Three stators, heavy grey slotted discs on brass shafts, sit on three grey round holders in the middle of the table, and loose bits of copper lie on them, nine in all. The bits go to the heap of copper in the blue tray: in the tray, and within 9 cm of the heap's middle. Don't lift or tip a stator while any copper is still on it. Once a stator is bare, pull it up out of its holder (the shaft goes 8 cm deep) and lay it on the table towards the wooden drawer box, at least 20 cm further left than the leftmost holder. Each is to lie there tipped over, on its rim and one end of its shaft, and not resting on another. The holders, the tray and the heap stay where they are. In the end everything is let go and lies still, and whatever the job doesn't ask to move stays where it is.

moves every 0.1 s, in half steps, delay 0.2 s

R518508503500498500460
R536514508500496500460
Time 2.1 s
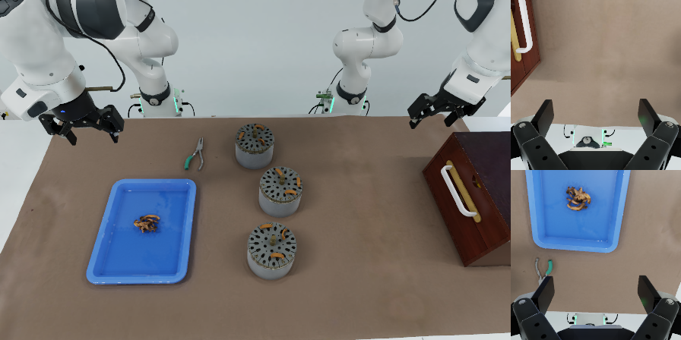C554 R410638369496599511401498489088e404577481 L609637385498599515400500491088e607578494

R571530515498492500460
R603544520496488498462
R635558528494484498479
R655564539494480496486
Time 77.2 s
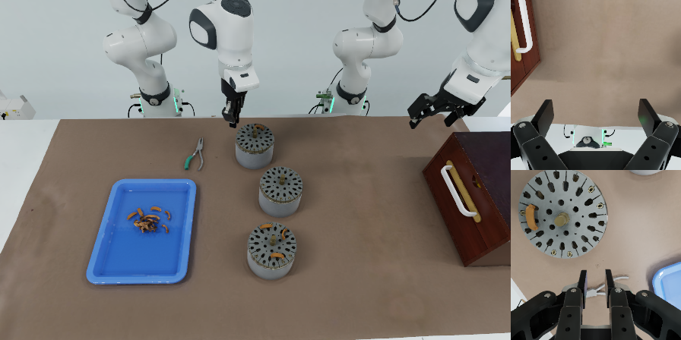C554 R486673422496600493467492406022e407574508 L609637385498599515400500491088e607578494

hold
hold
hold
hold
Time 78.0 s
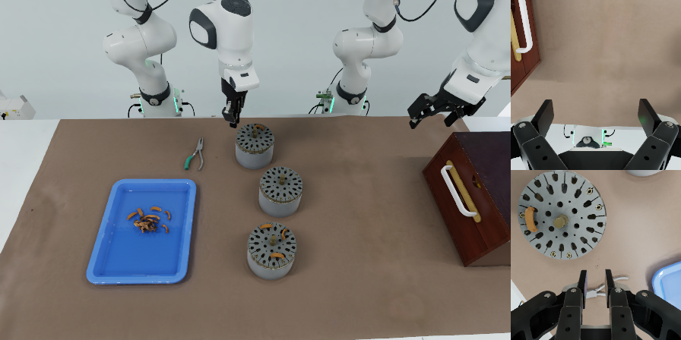C554 R487673422496600493466492406022e406574508 L609637385498599515400500491088e607578494

R595516570
R599524568
R580550547
R561572529
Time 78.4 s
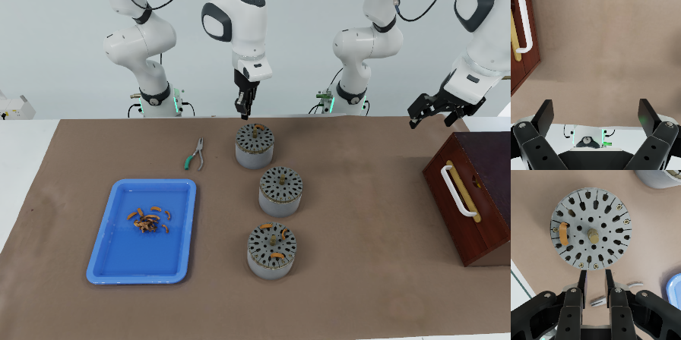C554 R497673432497600491466490406022e408574508 L609637385498599515400500491088e607578494

R540584508
R524588499
R512578497
R508566500
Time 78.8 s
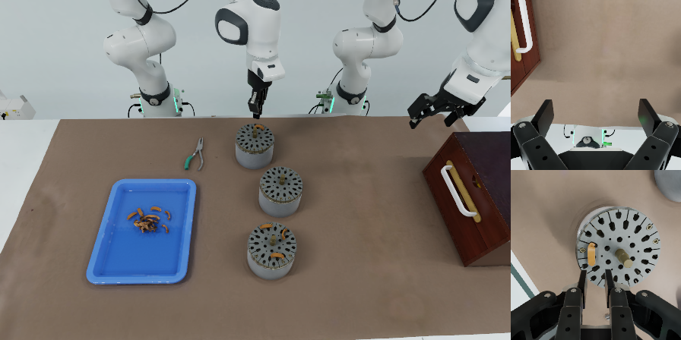C554 R505680437497600491466490406022e411574505 L609637385498599515400500491088e607578494

R504550500
R504540502
R504528502
R504522502
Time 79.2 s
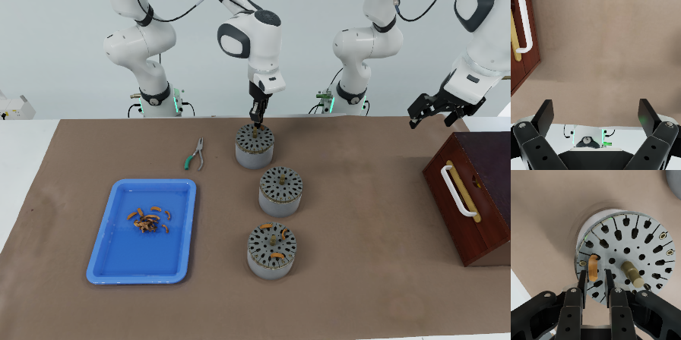C554 R506688437497600492466491406022e414575501 L609637385498599515400500491088e607578494

R504518502
R504518502
R504518502
R504516500
R502512498
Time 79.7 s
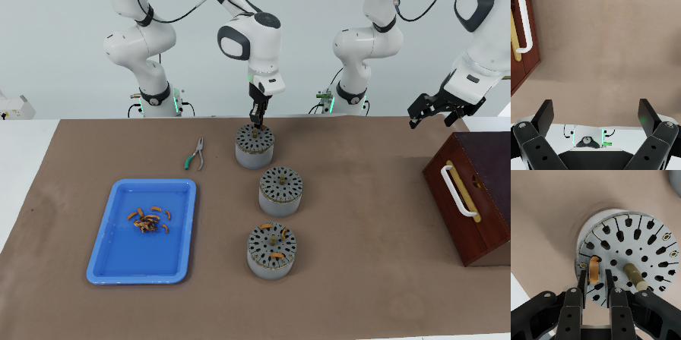C554 R506689437497600492466491406022e415575500 L609637385498599515400500491088e607578494

R500506496
R500500494
R500496496
R500496498
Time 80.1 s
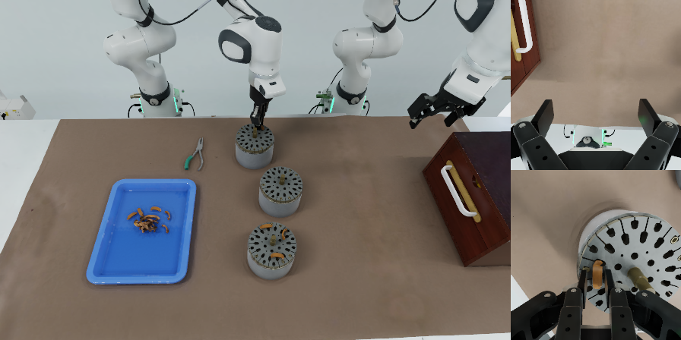C554 R506691438496600493466492406022e416575499 L609637385498599515400500491088e607578494

R502496500
R502496500
R502496500
R500496500
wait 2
R498498500500500500478
R498498500500500500478
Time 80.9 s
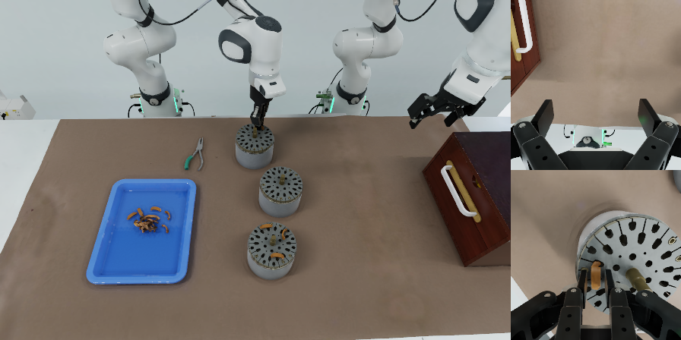C554 R506691437497600492466492406022e416575499 L609637385498599515400500491088e607578494

R498498500500500500478
R498498500500500500490
R498498500500500500490
R498498500500500500490
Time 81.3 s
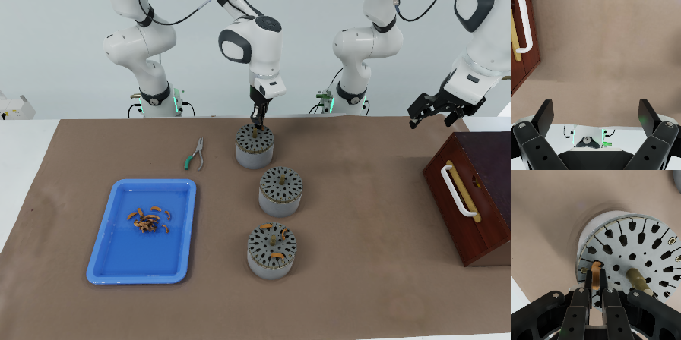C554 R507691437497600492466492406010e416575499 L609637385498599515400500491088e607578494

R498480500
R498460500
R492420496
R486386493
R454392454502504500490
R423414421504508498490
R397456390506514496490
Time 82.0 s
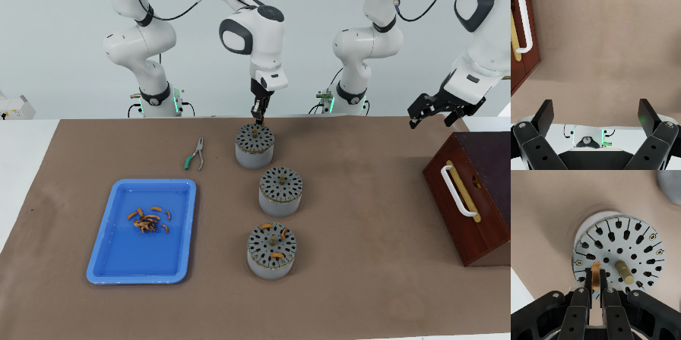C554 R506681435495599491466490407010e414575501 L609637385498599515400500491088e607578494

R385488375508518494490
R385512373510520494490
R391524375510522492490
R399536376510524492490
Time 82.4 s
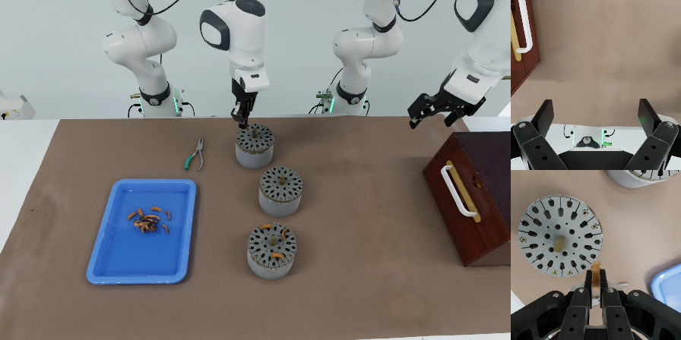C554 R491672417495599490459489410010e410574502 L609637385498599515400500491088e607578494

R407546370510526492490
R414554366508528490490
R416560360508528490490
R414562358508528492490
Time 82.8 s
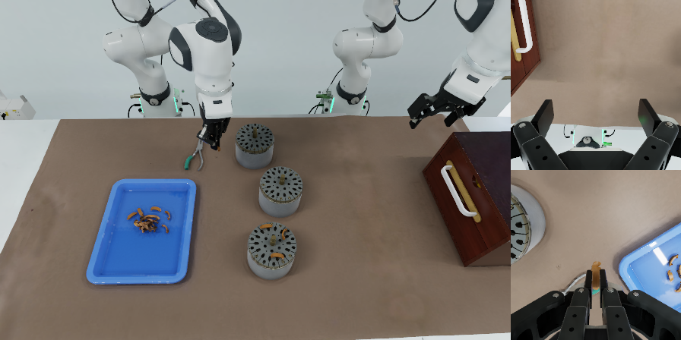C554 R471676397495600494447492416010e410575496 L609637385498599515400500491088e607578494

R414562356508526492490
R414560354506526492490
R414560352506524492490
R418560354506520492490
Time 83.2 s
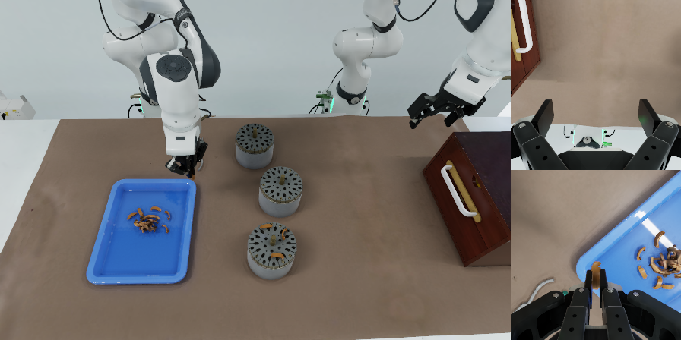C554 R454683377496600497434495425010e411577483 L609637385498599515400500491088e607578494

R422562357506518490490
R439576377504514492490
R452590398504510492491
R479600433504504494491
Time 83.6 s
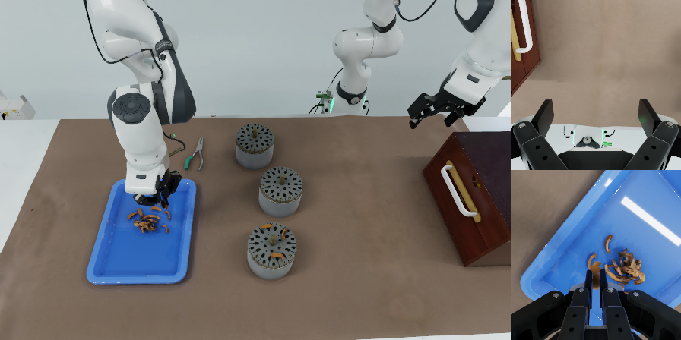C554 R438690356497600498426497433010e411584467 L609637385498599515400500491088e607578494

R500606456502500494490
R513594477
R517582487
R516562493
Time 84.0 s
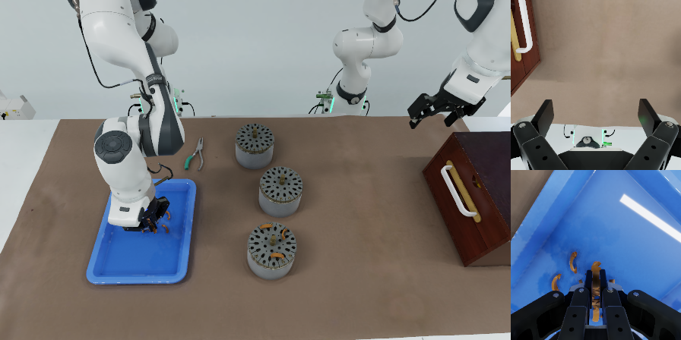C554 R431703347497600500423498436010e411591456 L609637385498599515400500491088e607578494

R516546495
R514530497
R514520499
R514516499
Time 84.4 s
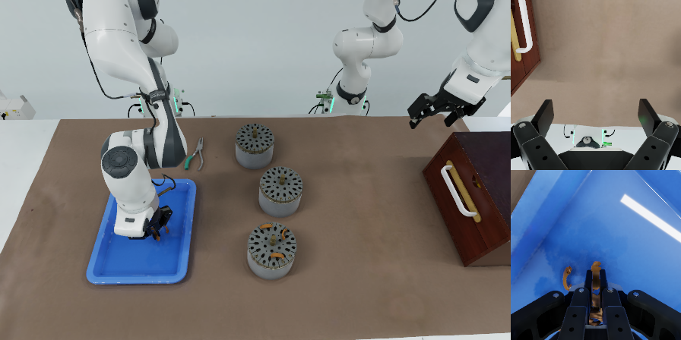C554 R431712346497600500423498436010e412594452 L609637385498599515400500491088e607578494

R514514499
R514514499
R514514499
R512514499
R508512500
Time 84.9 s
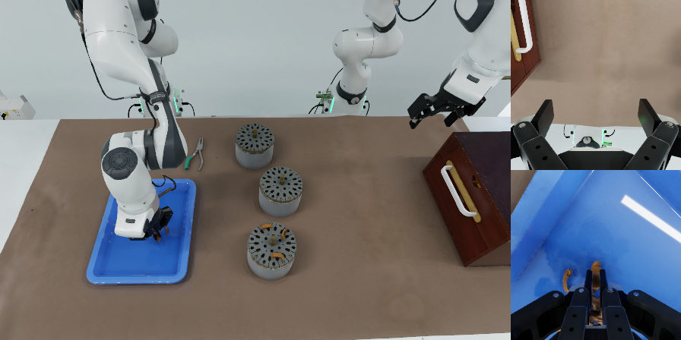C554 R432712346498600500423499436010e412595451 L609637385498599515400500491088e607578494

R506506500
hold
hold
R498496500
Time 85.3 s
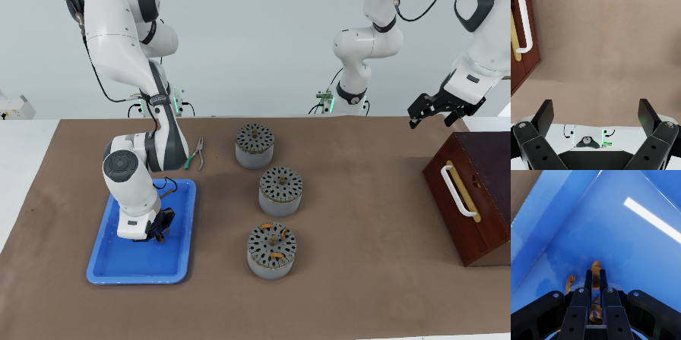C554 R433714346500600500424500435010e413595450 L609637385498599515400500491088e607578494

R498496500
R498496500
hold
hold
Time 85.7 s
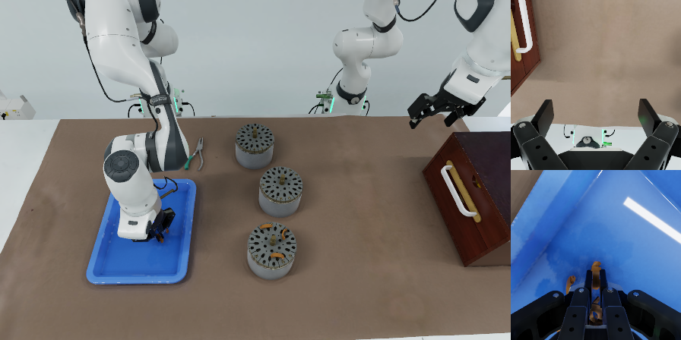C554 R433714345500600500424500435010e413595450 L609637385498599515400500491088e607578494

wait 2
R500498502502500500514
R500498502502500500512
R500480502502500500513
R500462502502500500505
R504424504502496500500
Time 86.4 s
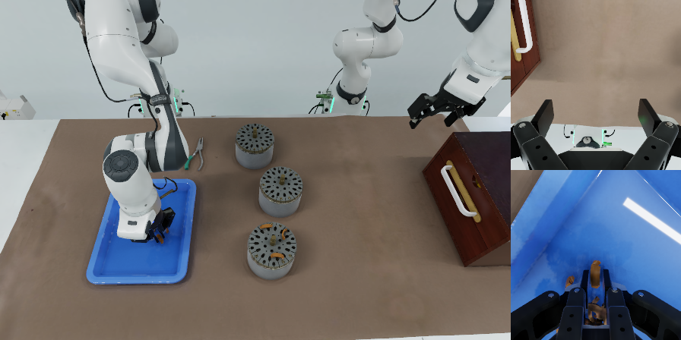C554 R433714345500600500424500435020e413595451 L609637385498599515400500491088e607578494

R510390506500492498500
R548370510498474494500
R584364512499458488500
R622382513497442484500
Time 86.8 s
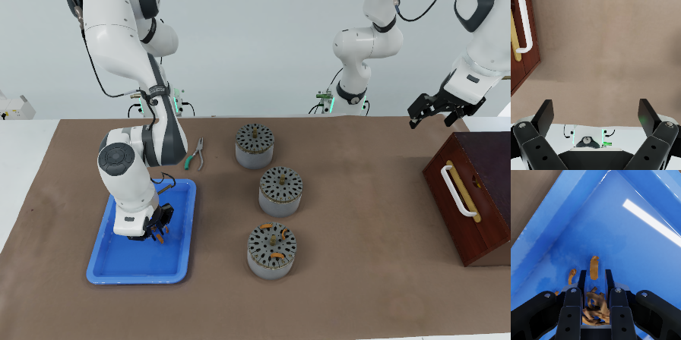C554 R434704344500600499426500433022e413593453 L609637385498599515400500491088e607578494

R642406512497432484500
R646428508495428482500
R644442506495426482500
R642450500495426482500
